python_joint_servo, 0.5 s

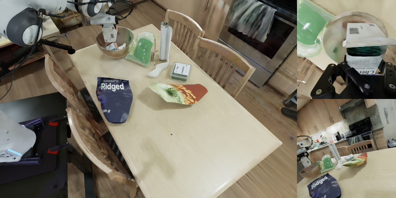R joints 23 41 27 -85 -13 140 -26, 554 565 247, 12 30 -95, -96 28 -3, 69. Camera 502 -491 915, 16 55 -82, 96 -28 0
arm.servo_j([0.402, 0.720, 0.464, -1.483, -0.230, 2.449, -0.448])
arm.gripper.move(0.069)

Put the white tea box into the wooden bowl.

arm.servo_j([0.502, 0.994, 0.413, -1.258, -0.278, 2.512, -0.453])
arm.gripper.move(0.055)
